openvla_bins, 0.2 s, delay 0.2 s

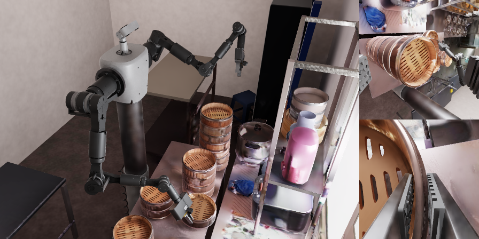R 62 562 1757, 52 83 20, -50 49 -72, 11. L 379 -304 2046, -11 98 -13, -31 -16 -94, 80. Camera 1540, 0 -83 -56

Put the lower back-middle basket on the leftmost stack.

144 97 98 127 119 121 0 128 128 128 128 128 128 255
